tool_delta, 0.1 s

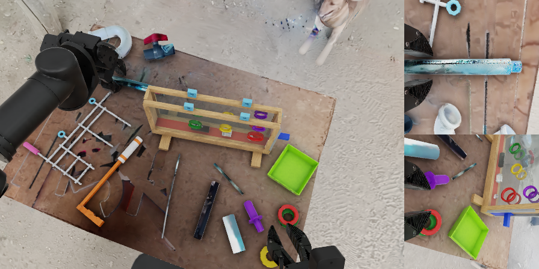R 178 782 97, -16 62 77, 99 8 15, 31. L -240 827 527, 8 96 27, 27 -28 92, 34. Camera 845, 0 92 39, 100 0 0

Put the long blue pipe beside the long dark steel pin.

R518518510490499515501 L500500501500500500466
